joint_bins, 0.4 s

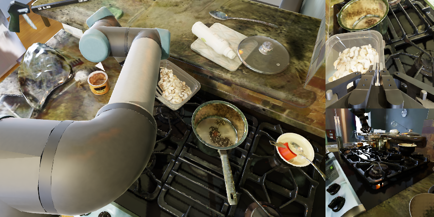R joints -155 -57 76 -86 -126 141, 568 248 182, -4 -66 -75, -95 26 -18, 3. Camera 145 -3 830, 48 26 -84, 47 -88 0

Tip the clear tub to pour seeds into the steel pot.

114 88 159 91 154 84 0
